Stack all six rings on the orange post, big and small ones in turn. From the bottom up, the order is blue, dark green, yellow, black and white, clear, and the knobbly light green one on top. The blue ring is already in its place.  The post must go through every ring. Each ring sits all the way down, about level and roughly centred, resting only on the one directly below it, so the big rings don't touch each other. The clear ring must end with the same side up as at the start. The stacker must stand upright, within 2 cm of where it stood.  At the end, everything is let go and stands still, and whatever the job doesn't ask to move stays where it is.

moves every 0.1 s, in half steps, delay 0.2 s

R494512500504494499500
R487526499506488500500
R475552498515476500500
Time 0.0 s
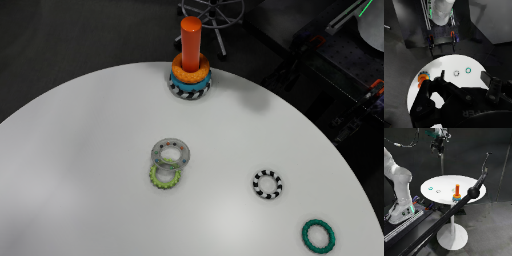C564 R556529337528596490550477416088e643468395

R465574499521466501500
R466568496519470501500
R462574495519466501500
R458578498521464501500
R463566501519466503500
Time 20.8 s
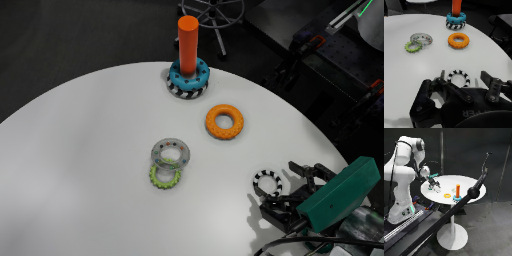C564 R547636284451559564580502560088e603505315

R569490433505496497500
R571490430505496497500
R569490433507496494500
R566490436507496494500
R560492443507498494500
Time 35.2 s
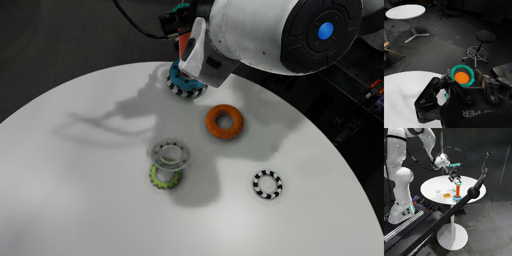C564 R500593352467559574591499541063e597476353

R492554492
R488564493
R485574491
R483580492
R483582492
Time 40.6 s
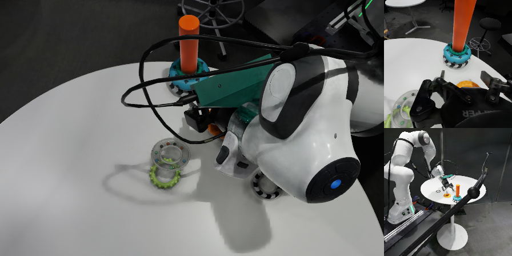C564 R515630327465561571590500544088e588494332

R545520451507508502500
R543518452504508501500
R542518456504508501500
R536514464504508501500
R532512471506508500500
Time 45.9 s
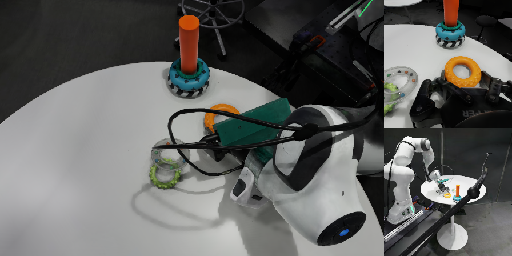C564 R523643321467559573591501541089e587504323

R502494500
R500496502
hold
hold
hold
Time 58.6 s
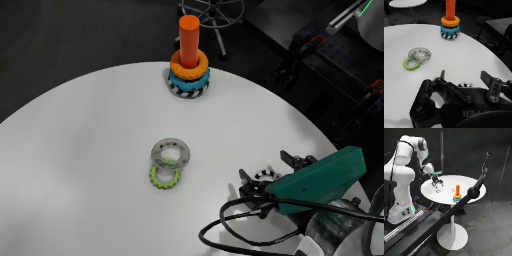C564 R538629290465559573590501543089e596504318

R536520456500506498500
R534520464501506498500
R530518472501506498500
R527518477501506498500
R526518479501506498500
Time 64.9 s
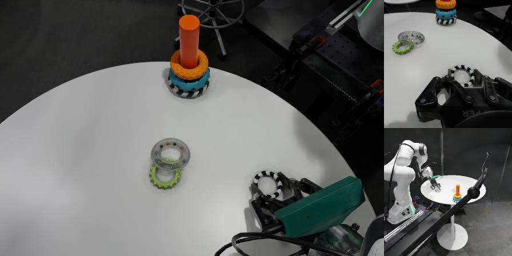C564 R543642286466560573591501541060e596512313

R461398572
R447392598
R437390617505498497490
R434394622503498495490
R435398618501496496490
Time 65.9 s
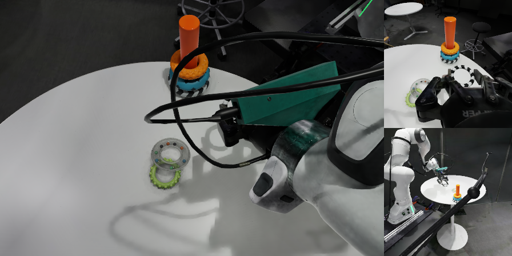C564 R521605320467558575592502539060e598485338

R442414595499494494490
R447430584499494496490
R452444572499494496490
R455466565499496496490
R457480557
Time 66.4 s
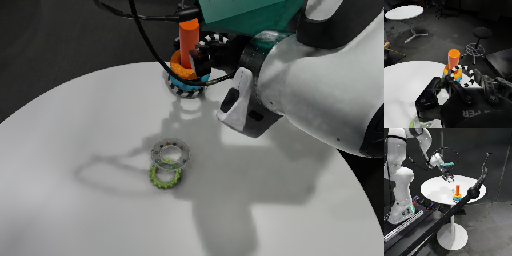C564 R512592337467559574592502539060e600477349

R459490550
R463494541501494498490
R467496531501494498490
R471496524501494498490
R475496517
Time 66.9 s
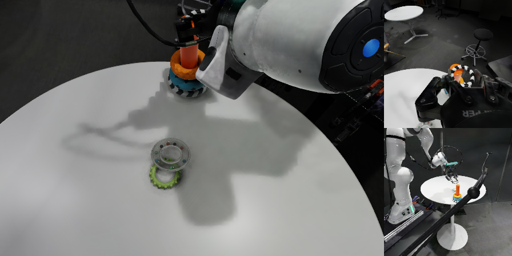C564 R506591348467559574592502539060e600475354

R475494515
R475494515
R475494515
R475494515
R476494510
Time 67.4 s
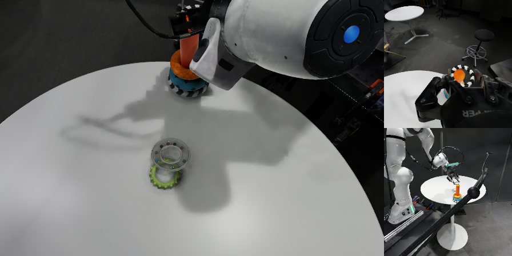C564 R504592351467559574592502540060e600475355

R479494505
R482492501
R483492498
R483492498
R485492498
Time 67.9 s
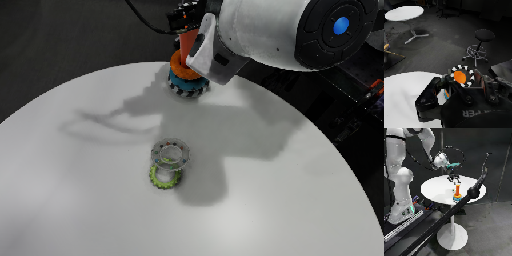C564 R503592353467559573592502540060e599475355

R487492497
R491494496
R495496495
R497498497
hold
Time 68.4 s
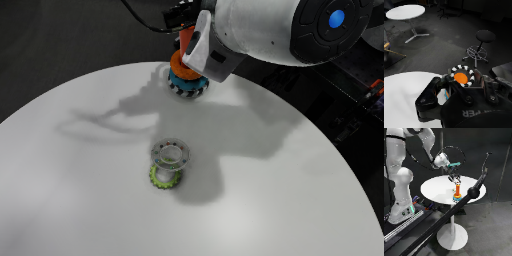C564 R501591353466559573591501541060e599475355

hold
hold
hold
hold
hold
R500510500
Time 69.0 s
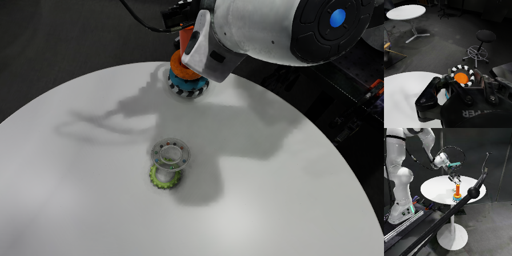C564 R501591352466559573591501542060e599475355

R500516500
R498524500
R498528499
R495532497
R493536496
R491540496
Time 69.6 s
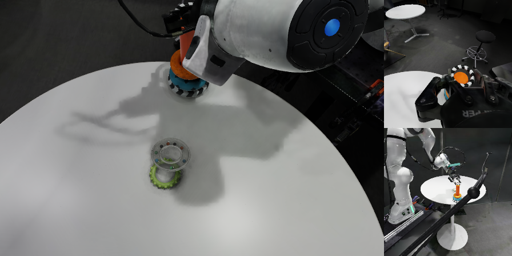C564 R501593353467559574591499542060e598476354

R489544497
R486556495
R486566495
R487576497
R489580497
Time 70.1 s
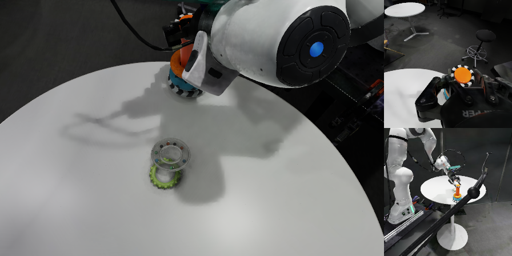C564 R501600353467559573591499542060e595479351

R489578499
R489570499
R489558499
R491548498497504503490
R494540500497504503490
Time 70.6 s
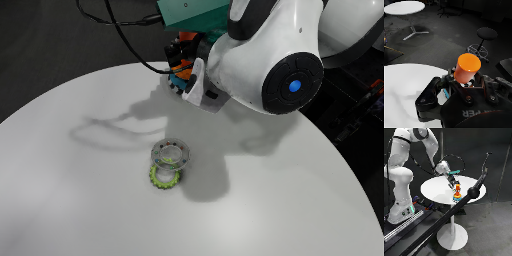C564 R501613353467559574591498542060e589484346

R496534499495502503490
R498532499495502503490
R496526501495502503490
R498524500497502505490
R499524502497504505490
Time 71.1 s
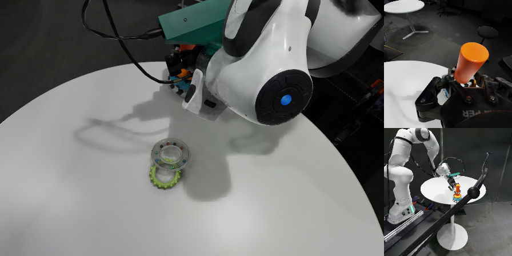C564 R501618352467559574591498542060e587487343

R498522500497504505490
R500522500495502503490
R500520498495502503490
R500516500
R498512500
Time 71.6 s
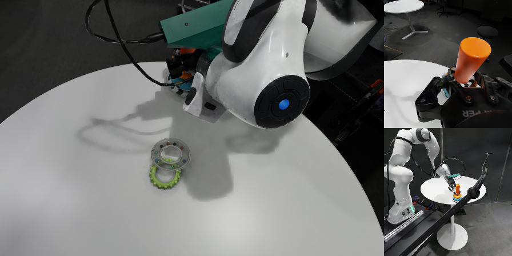C564 R501620353467559574591498542060e586488342

R498512500
R498512500
R498512500497502503529
R499510502497502503529
R499508502499502502529
R500504500498502500522
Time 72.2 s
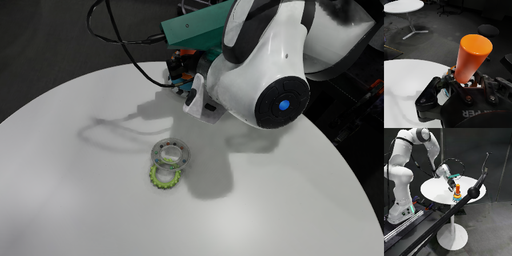C564 R501621353467559573591500541067e586488342

R501502498500500500512
hold
hold
hold
hold
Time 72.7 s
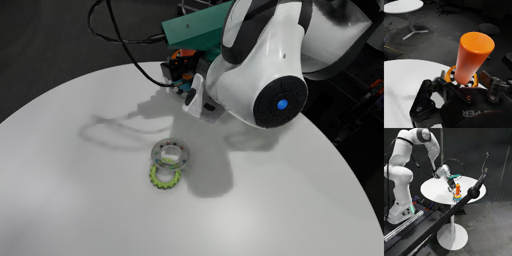C564 R501622353467560573591501541089e585488342

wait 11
R508488483
R516480465
R518480435496500501500
R519484414494502500500
R521486429494504500500
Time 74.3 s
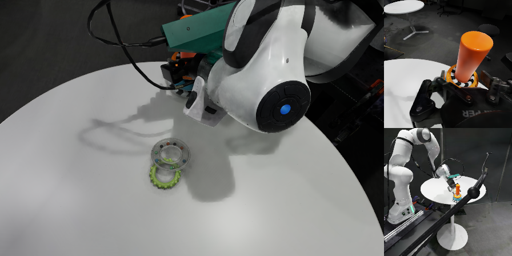C564 R501621349465559573591501542089e586488342

R515496424492504500500
R511508421490504501500
R506518412488504501500
R505520431492506500500
R504526427492506500500
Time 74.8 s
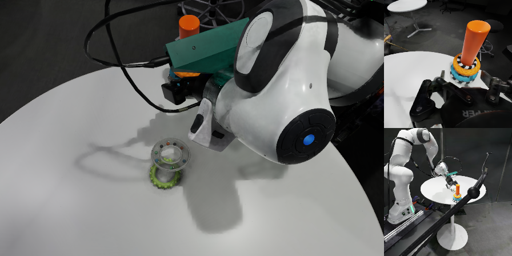C564 R502619334464562569590505543089e587489339

R502528421490506501500
R501530407488506501500
R503524425492506500500
R502524421492506500500
R501526417490506501500
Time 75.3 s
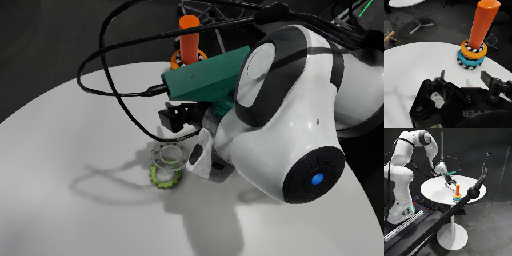C564 R501623320463566565590508543089e586494335

R501528407488506501500
R503524425492506500500
R503524425492506502500
R504524427492506502500
R502524427492506500500
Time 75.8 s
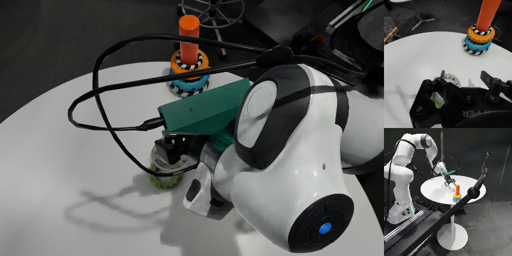C564 R500626307462569562590512542089e584499331

R503522433492506500500
R504520445494506500500
R505518455494504500500
R507514461496504499500
R508512467496504499500
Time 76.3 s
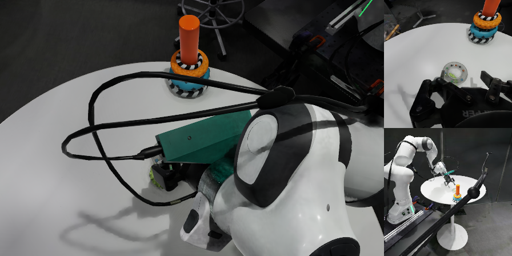C564 R499629296461571559590515541089e583504327

R509512469496506499500
R511512470498506499500
R511510472498506499500
R511512472
R511510479
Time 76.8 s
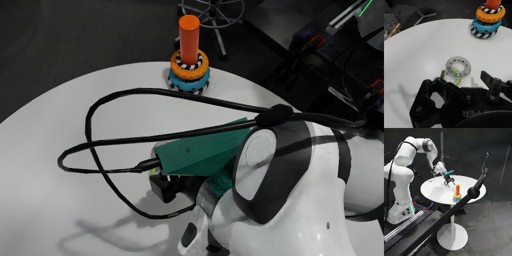C564 R498630292461572558590517541089e583506326

R513508484
R513506488
R514506490
R514506490
R514506490
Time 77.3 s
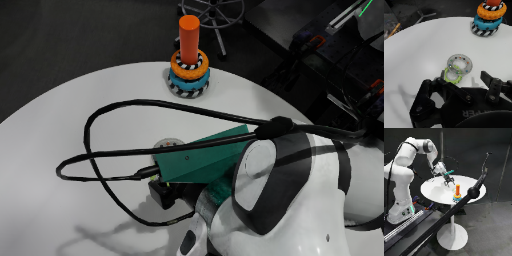C564 R498630290461572558590517540089e583508324

R511504493
R505502497
hold
R497500503
R497498503
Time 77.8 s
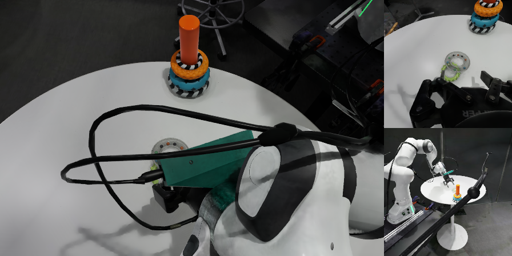C564 R500631289463573558591516538089e583508324

hold
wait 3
R494514510
R487526522
R479538532498498500500
R475546533
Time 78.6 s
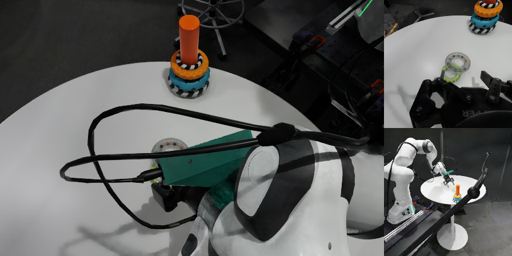C564 R499631290463572559591516538089e583509323

R478542528
R480534526
R481526521496496501500
R485516514496496501500
R485512514494496501500
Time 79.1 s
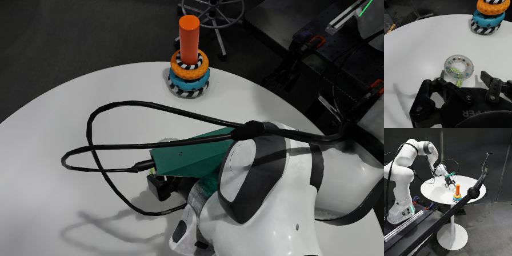C564 R496637296464572560592516537089e581512323

R485512514494494501500
R484512517496494501500
R484514519496494501500
R485514520496494501500
R487512516496494501500
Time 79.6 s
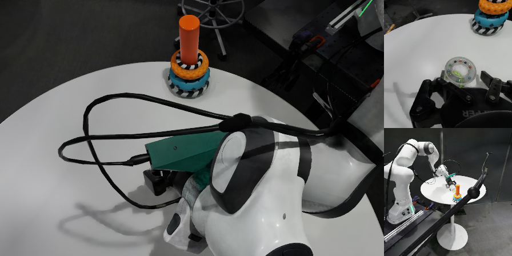C564 R494639298464572559592516536089e580512324

R489510515496494501500
R492508510496492501500
R494508508496492501500
R495506505496492501500
R495506505496494501500
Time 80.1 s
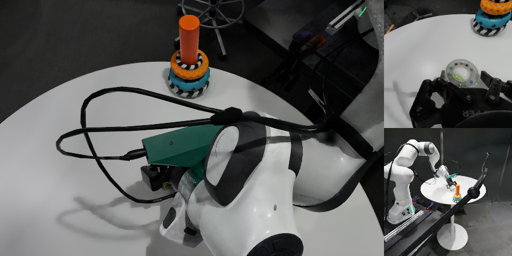C564 R493639299464572559592516536089e579513324

R495504505496494501500
R495504505496494501500
R498504507
R501500504
R504496501
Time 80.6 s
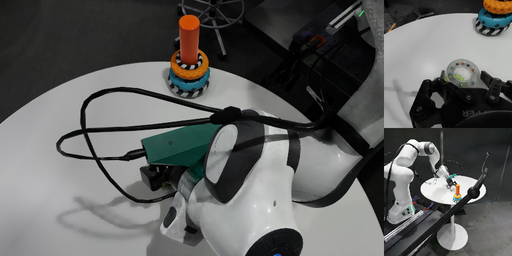C564 R492641300462572558591517539089e579512325

R506494499
R505492497
R504494499
R502496501
hold
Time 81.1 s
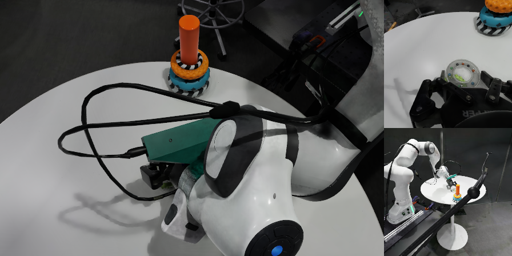C564 R492640300462573557591517539089e579512325

hold
hold
hold
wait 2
R498500499502500501460
R498500499502500501460
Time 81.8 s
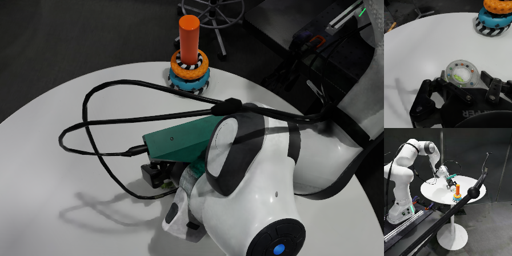C564 R493640300462573557591517539088e579511326

R500502498502500501460
R500502498502500500460
R500502498502500500460
R500502498502500500460
hold
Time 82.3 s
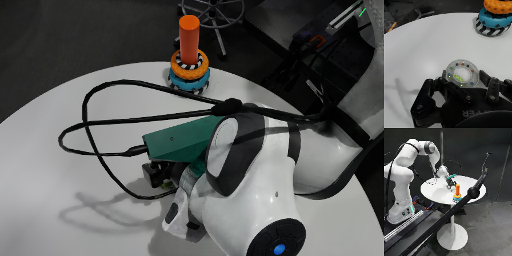C564 R492640300462573557591517539083e579511326

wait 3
R498480499
R498460499
R500434508
R505412519502500500490
R512386546507498496490
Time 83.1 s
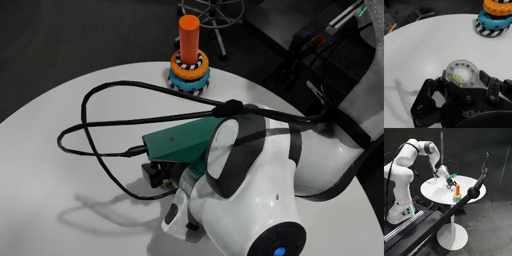C564 R492637300461572558591518538083e580508327

R523372573511498493490
R530364593512498491490
R533362605512498491490
R537364610512498491490
R537366612512496491490
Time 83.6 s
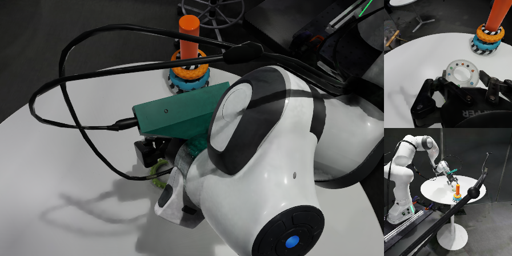C564 R492616310463567564591514539083e585497333

R539368612512496491490
R540372614510496491490
R539396612510496491490
R539420610508496492490
R534448592506496492490
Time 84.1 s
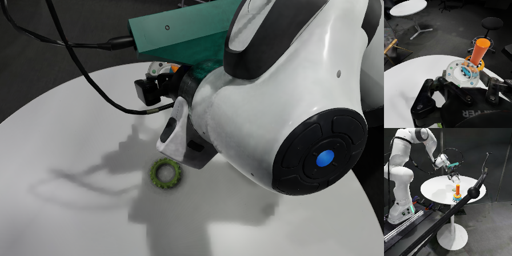C564 R495594328465562570592507539083e592484343

R532472585504496493490
R528488577504496493490
R526496570504496493490
R522498562502496493490
R517498543499496494490
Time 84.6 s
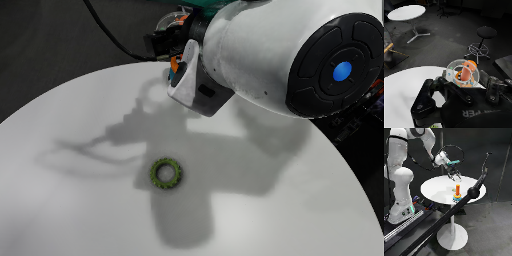C564 R499590340467559573592503539083e596478349

R513496536497494497490
R512496530497494497490
R512498530497494497490
R512500530495494497490
R510500530495496497490
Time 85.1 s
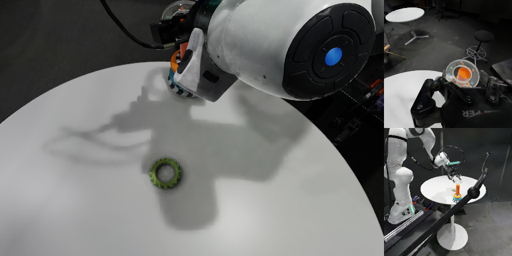C564 R500590347468557575592501539083e597477351

R509502529495496497490
R509502527493496498490
R507502519493494498490
R507500513491494498490
R506500509491496498490
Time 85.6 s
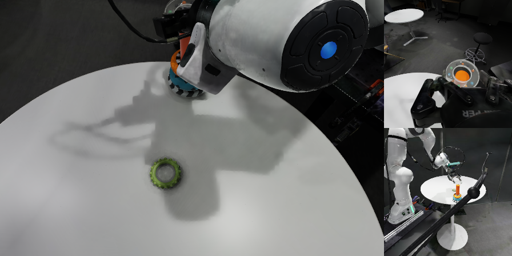C564 R501590350468556576592500539083e598476352

R506498509491496498490
R506500507491496498490
R506500507491496498490
R504498509493496498490
R504498507
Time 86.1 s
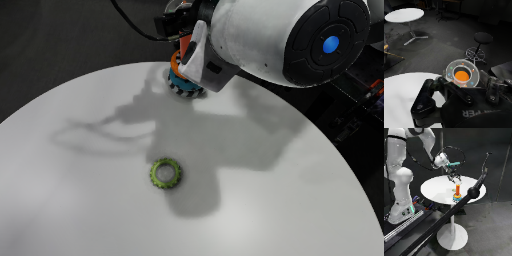C564 R501590351467558575592501540083e598476354

R503498503
hold
hold
R497502497
R497502497
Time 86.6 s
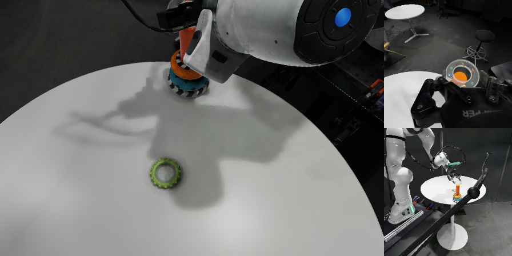C564 R502590352467560573591501541083e600474355

R497502497
R497502497
R497502497
R497502497
R497502497
R495508497
R493514496498500500490
R493522496
R493528496
R491532498
R492534500
R490536501
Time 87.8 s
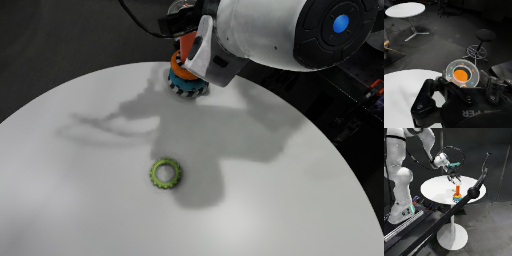C564 R502593351467560572591499542082e598475354

R488536501499504504490
R486546502500504506490
R482556501500504506490
R484566500499504504490
R484572502499506504490
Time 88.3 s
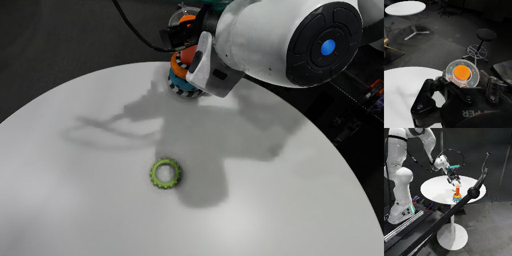C564 R502599351466560572590499543082e595478351

R486570502497506505490
R486564502498506507490
R486554502498504507490
R486534502499504504490
R488528503499504504490
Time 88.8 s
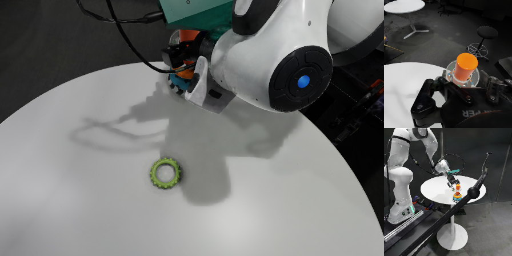C564 R502611351467560573591499542082e591482347

R490522502497504505490
R492524502497504505490
R495522503497504505490
R495524503498504507490
R497524505498504507490
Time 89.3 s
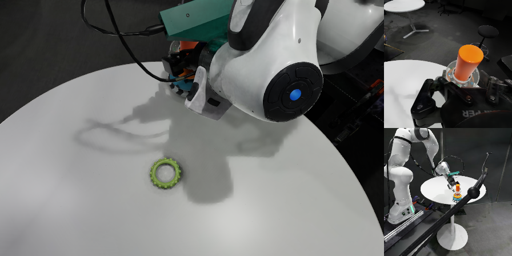C564 R502615351467560573590499543082e588485345

R497520505497504505490
R497518505499504504490
R497512503499504504490
R495508503497504505490
R494506501497504505490
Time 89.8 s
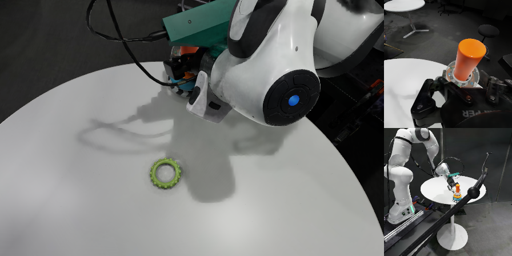C564 R502618351467560573590499543082e587486344

R494506501497504505490
R495504503497504505514
R495504503499504504506
R495504503499504502506
R496504501
